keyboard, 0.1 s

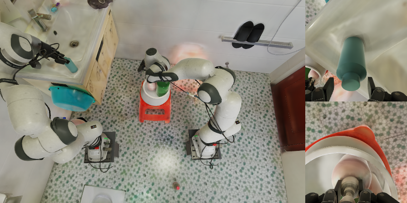R -11 1144 646, 0 100 -1, 39 1 92, 30. L -531 786 592, 30 91 27, -67 0 74, 57. Camera 1727, 0 93 37, 100 0 0

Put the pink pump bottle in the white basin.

R> f3 x29
